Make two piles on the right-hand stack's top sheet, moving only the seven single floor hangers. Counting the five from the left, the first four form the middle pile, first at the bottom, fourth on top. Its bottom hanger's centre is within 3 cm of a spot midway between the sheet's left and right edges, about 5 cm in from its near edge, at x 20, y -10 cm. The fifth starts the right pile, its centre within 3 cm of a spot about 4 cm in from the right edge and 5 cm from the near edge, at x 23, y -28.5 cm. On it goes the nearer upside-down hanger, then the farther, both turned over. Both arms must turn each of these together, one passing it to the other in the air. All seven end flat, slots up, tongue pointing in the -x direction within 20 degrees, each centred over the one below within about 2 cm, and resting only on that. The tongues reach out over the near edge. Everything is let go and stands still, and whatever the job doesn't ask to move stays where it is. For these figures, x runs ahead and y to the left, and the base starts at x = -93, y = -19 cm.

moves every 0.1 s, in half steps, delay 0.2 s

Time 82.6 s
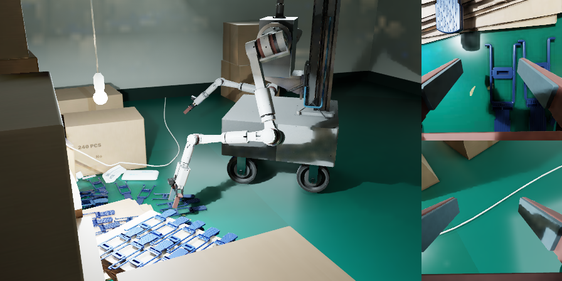C520 R455691919430569518528504596078e597646885 L458727660471595488469503595075e562636642 E558549

L522502515e511496497
L506500503
hold
hold
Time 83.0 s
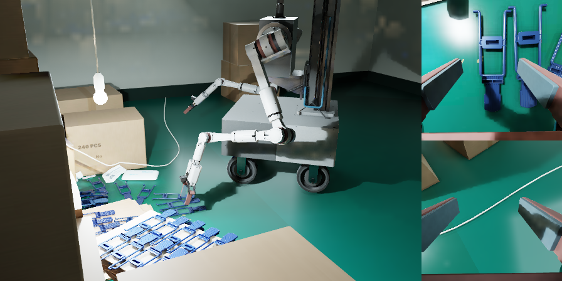C520 R455691919430569518528504596078e597646885 L468728668471595490469500595075e570634639 E558549

hold
L500522500e496502504
L503564500e496510516
L504570498e497512521
L504534501e499506513
L503508500
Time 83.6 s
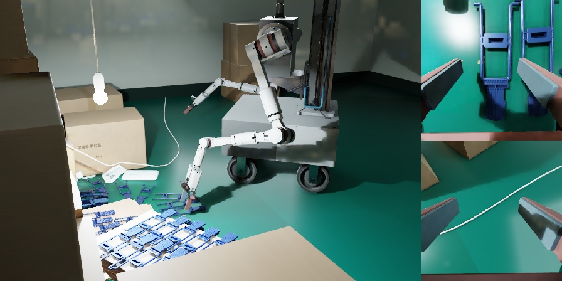C520 R455691919430569518528504596078e597646885 L468733666471595490469501595075e570635640 E558549

hold
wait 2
L499508504
L499518507
L499516504
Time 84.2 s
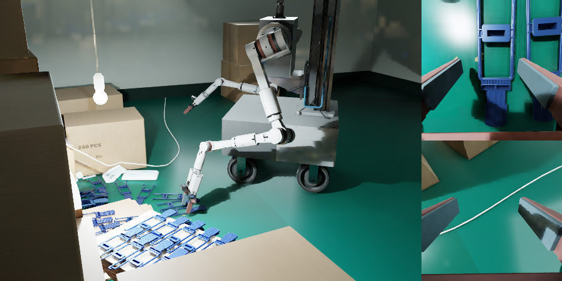C520 R455691919430569518528504596078e597646885 L469738667471595490469501595075e570635642 E558549

L499510501
L500504500501500499468
L500500500501500499468
L499500499500500500476
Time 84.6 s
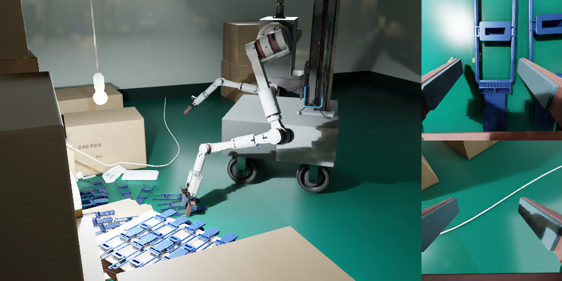C520 R455691919430569518528504596078e597646885 L469741667472595490469501595072e569636643 E558549

L500500500500500500489
L500500500500500500489
L501502499500500500489
hold
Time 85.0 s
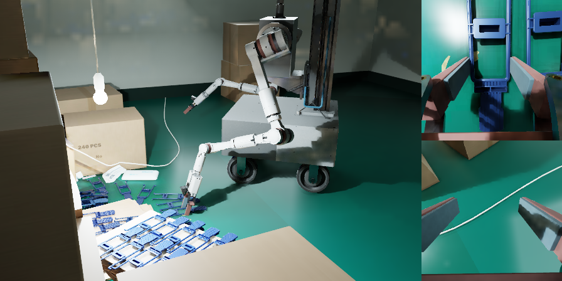C520 R455691919430569518528504596078e597646885 L469741668472596491469500595055e569636643 E558549

hold
L500496500
L500492500
L500460500
L499430501
L497420500
L499422499
L499454499
